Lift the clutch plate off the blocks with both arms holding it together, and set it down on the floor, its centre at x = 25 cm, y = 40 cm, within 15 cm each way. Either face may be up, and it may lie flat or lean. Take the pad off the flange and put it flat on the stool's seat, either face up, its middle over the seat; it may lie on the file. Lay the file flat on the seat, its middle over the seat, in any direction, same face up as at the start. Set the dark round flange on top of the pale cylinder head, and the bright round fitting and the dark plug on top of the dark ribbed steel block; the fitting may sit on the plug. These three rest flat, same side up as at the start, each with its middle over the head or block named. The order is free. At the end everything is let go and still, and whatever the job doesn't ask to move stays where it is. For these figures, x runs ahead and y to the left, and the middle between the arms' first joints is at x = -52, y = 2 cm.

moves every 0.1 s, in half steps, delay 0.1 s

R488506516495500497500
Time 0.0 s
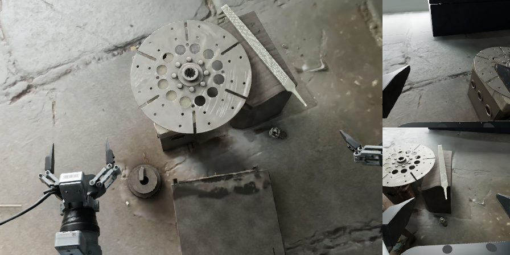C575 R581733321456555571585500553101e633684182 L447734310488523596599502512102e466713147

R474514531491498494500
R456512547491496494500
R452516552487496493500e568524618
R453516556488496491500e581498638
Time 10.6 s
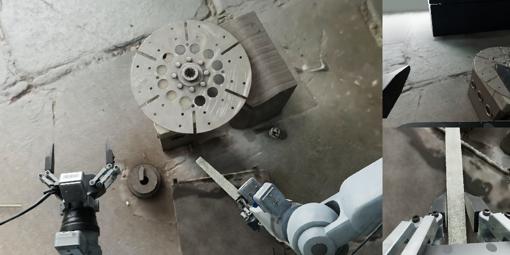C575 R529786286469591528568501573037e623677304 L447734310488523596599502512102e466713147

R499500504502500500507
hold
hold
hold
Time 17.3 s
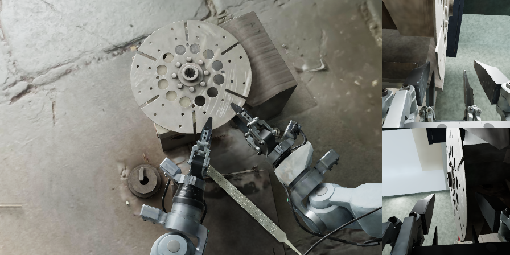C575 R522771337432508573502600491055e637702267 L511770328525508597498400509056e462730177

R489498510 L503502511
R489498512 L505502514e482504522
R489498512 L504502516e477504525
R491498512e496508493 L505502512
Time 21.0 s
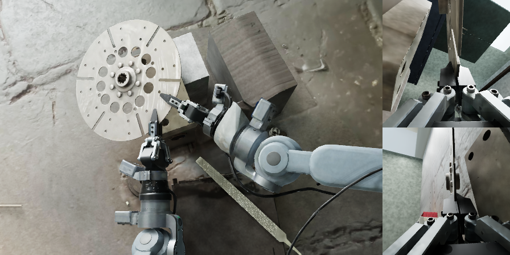C575 R480759340422534552546588510002e622704284 L477762332495492600456411491002e459730179

R422494508508488485498e442522525 L426498507509484482498
R423498510507488487498 L426500507509484482498e494504517
R423496510507488487498 L428500507510486484498e489504520
R426502508508488485498 L430504507510486484498
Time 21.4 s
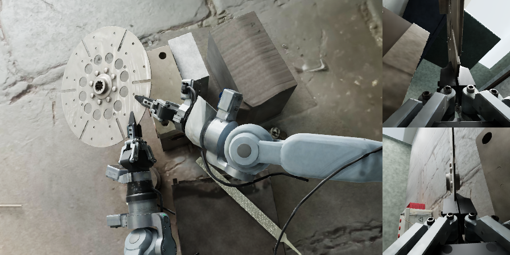C575 R466763340423544546556581517002e610707291 L464767332485491598445418484002e460731181

R424506508508488485498 L428508507508486483498
R424506508507488487498 L428508507508486483498
R424506508507486487498e425510519 L428510507508486483498
R426512508506488485498e424510514 L430514507509484482498e493506527
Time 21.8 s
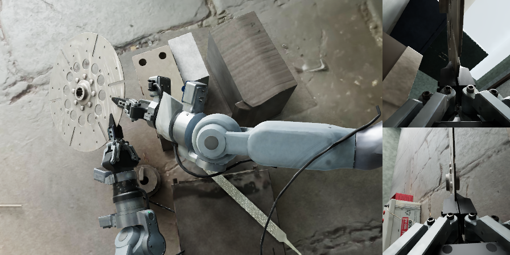C575 R452769341426553541565572525002e596708297 L452772332475491597436427477002e460732184

R428512507505490487498 L431514506506486483498e493506527
R430516507505488487498 L434518508508488485498
R430524507505488487498 L435524507508486485498
R441522506505490489498 L443524506505486487498
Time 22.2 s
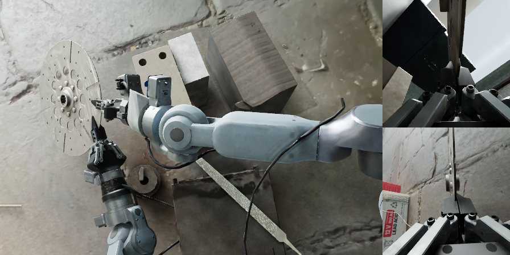C575 R440776341430562536571563531002e581709299 L441780333466493594429437470002e460733189

R452522505504492493498 L453524505504490491498
R459526506503494495498 L459528506504492493498
R470520503504496499498 L470522503505494497498
R481510503 L481512503504496499498
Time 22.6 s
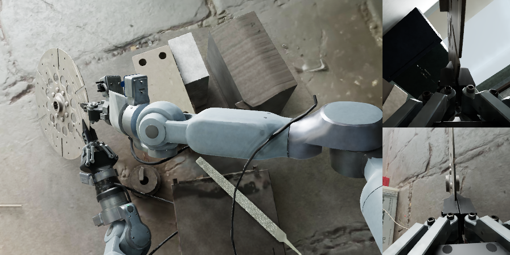C575 R434783341433566534574557535002e571708300 L435787333462494592426442466002e462734194

R487506503 L485508502
R487506501 L487508503
R490510500 L489510501
R492514498 L492516500
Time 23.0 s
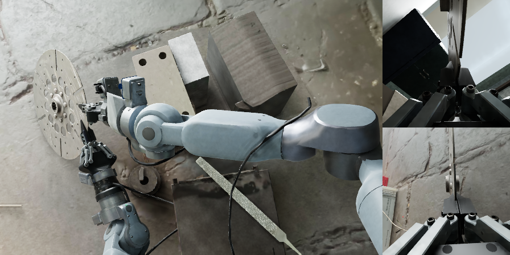C575 R432785342432564535573558536002e569709299 L434789334461493592426442465002e462735198

R497512497500498500538 L497514497
R499510494499498498538 L499510496
R498502493500500500530 L497504495
R493498494500500502511 L497500497
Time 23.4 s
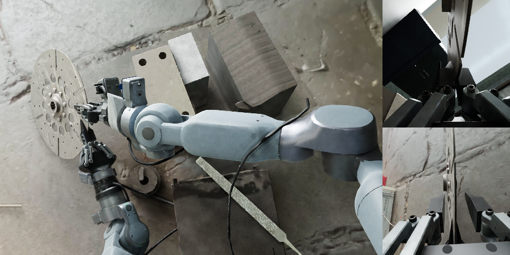C575 R433787343433565535574557536037e568709299 L434791334462493592426442465003e462735200

R491498494 L497500497
R492498492 L495500497
R493498494 L497500497
R497498495 L497500497
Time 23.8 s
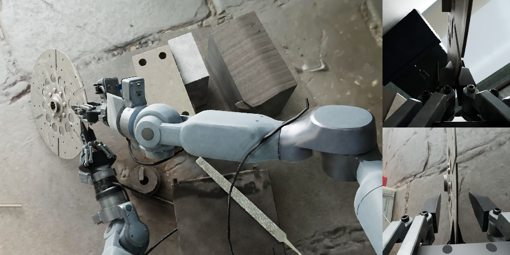C575 R432787342432565535573558536039e568709299 L434791334461493592427442464003e462735199

R506490493 L498502501496500501497
R515484491 L500502508491502504497
R522482493 L504500516484506504497
R520482493 L505498522480508505497
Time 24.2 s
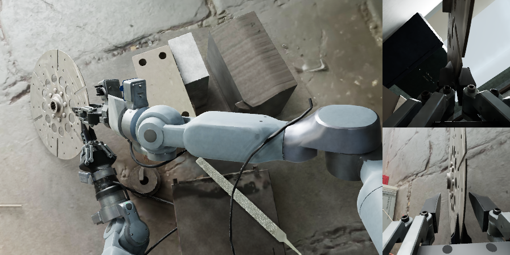C575 R435784340432565534573558536039e572709299 L434793336463501593427437472003e461734197

R527474490502498499500 L507498529477510509497
R531466489 L510500533474512514497e493498488
R531458489504498499500 L516504535473512518497e495498497
R533456490505498497500 L514504536475510519497
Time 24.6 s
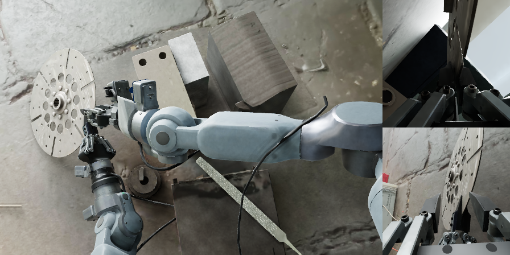C575 R441780338433565535574556537039e579708301 L436796340469516594432427490004e459734196

R540460497507496496500 L515510539476510521497
R541462502508494494500e542490504 L513512540477510525496
R544464507508496492500e543490502 L513520538481510528496
R543462511508496494500 L511526538484510531496
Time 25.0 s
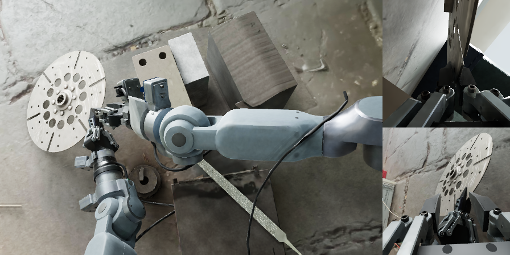C575 R450773338435567536575551542039e587705302 L438802345470528591446416508003e457734201

R545466511510496492500 L504538534487508534497
R549466518510496492500 L503544532491508535497
R549472512508494492500 L496544526497506530497
R551476517510496492500 L490540522500504527498
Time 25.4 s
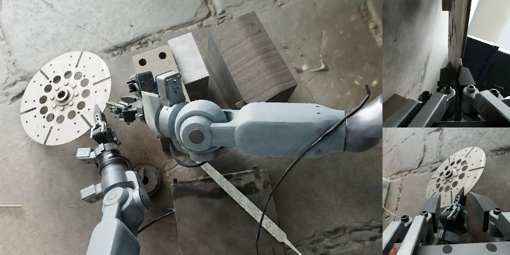C575 R459767340438568538576544547039e595701303 L438811350467527591467407516002e457734212

R550478514510496492500e540486496 L489532518499502520498e503492565
R550480512509494490500e541488494 L490526514499502514498e500492558
R552482515508496492500 L494522509495504511540
R553484517510496494500 L500520502492504508540
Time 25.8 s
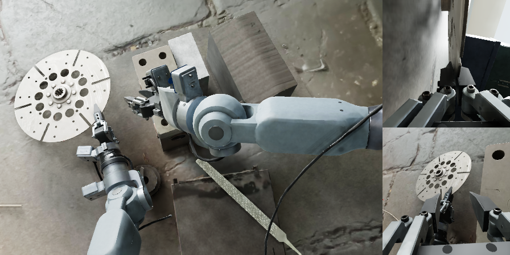C575 R469764342440570540577536553039e603697303 L436818351465525590478404518010e459733221

R532490512507498496500 L504504507495504505540
R527492509505498495500 L507496512497504505525
R529492507505496495500 L507498512496506507512
R534492514505498495500 L506500510494506507505
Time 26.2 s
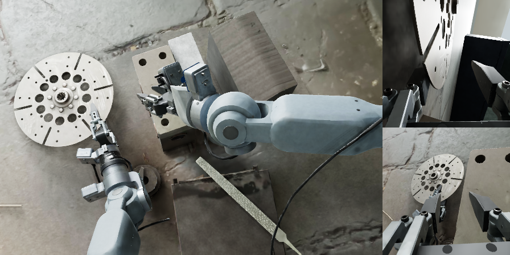C575 R476763344442570541577531556039e609695303 L436821350466529589481405524055e458733222

R527494509505498497500 L504506507492504506500
R521494507505498497500 L503510505492504506500e485494513
R519498507 L503510503494504507500e483494512
R511496507e508504494 L503504505497504505500
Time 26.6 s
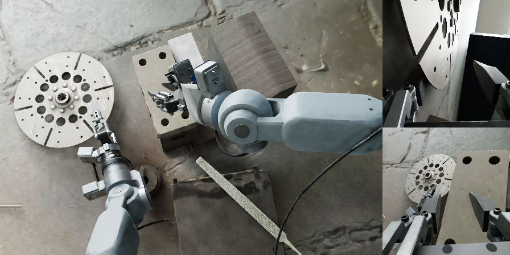C575 R481762345443570542577528557039e612693302 L437823351466532588485405529055e457732223

R511498505503500497500e508504494 L501502504497504503500
R513498505 L501504504495504503500
R515498508502500499500 L501506502495504505500
R517498508502498499500 L501504504497502505500
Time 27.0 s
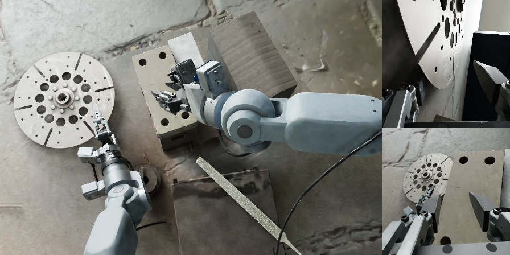C575 R483762346444571543577526558039e614693301 L437824350467534588487406531055e456732224

R511498505 L501502504497502503500
R507498506 L503500505
R503496503 L504496507
R503496503 L502496507
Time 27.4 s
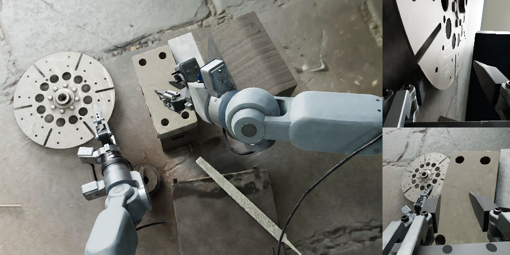C575 R484762346444571543577526558039e615692301 L436825350466535587488406533055e456732225

R503496505 L502496507
R501498504 L502496507
L501496504
hold
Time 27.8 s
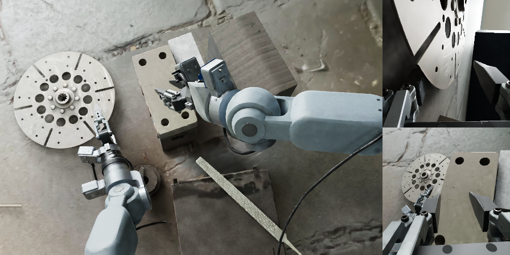C575 R484762346444571543577526559039e615692301 L437825350467535588488406533055e456732224

hold
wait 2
R513502491500500498500 L507500479
R523504481501498496500 L515500456
R530508470501496496500 L526506434498504501500
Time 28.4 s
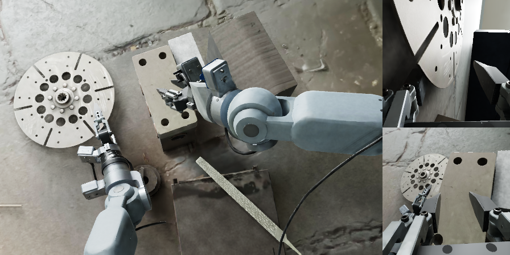C575 R486762345444571543577524559039e617691300 L437824348467534588489406532056e454732220

R531512466500494498500 L532504428495506503500
R523510473 L528502443497504503500
R533510467499494498500 L526498461493514511500
R546512456499490496500 L522496468487524519500
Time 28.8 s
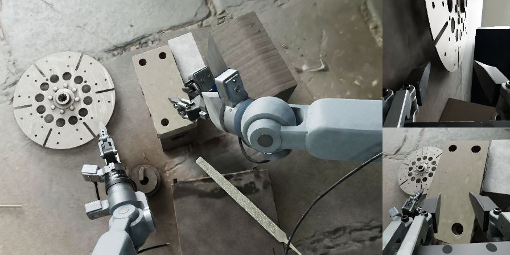C575 R493763340444571542575522562039e624689297 L443824337470535589496407536056e449732209

R558522450499490494500 L512492470484526523500
R555524452499490494500e546490464 L523492473485528521500
R557526454499490494500e546490462 L526488478485528519500
R558524459499490494500 L522490477485526521500
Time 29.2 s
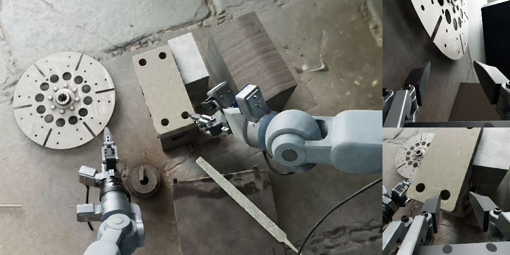C575 R505768332445574539571518568039e632685292 L444822331481542589520413546056e438727204

R533514475499494498500 L515490489493516513500
R533520475499494498500 L519492490491516510477
R546528474499490494500 L521494482485524519477
R538526479498494493500 L511492488493516513483e479486486
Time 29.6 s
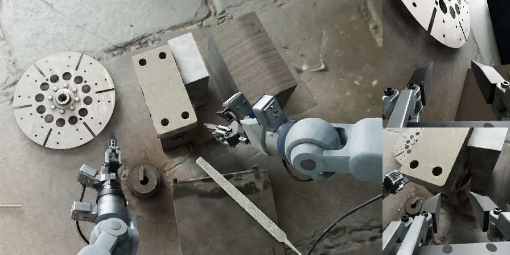C575 R514772328445576536568515572039e638681288 L446820328488548587538421548038e429723203

R535524484499494496507 L515490487493516511495e483488486
R548532481501490496507 L523498475486522517500
R566546481500490492505 L519494474484526523500
R563546485498490491500 L524488479486526521500
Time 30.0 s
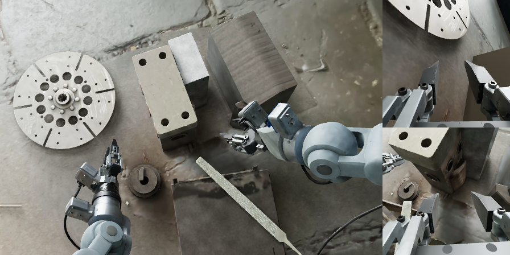C575 R523778325446578533563512576045e642677284 L448819325494553584555431547033e423718202

R535528492499494496500 L520492486491516510500
R535530498499494496500e510500484 L520496484491516512500
R544540498499490494500e511500482 L522496477485524519500
R540532504499496494500 L516496485491516512500
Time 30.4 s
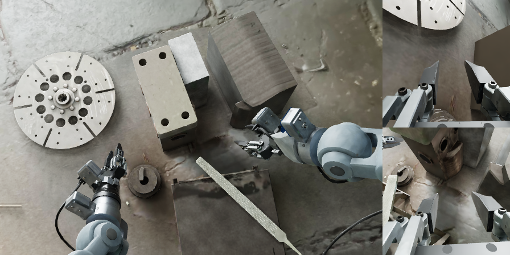C575 R532785324447580529559510581045e645675282 L452817322499560580569443544033e416713203

R536532505501494496500 L517492488493516513500
R542540504501490496500 L523498475485522519500
R540536504499496494500 L514496483491516512500
R535536507499494494500 L518492486493516511500e490490498
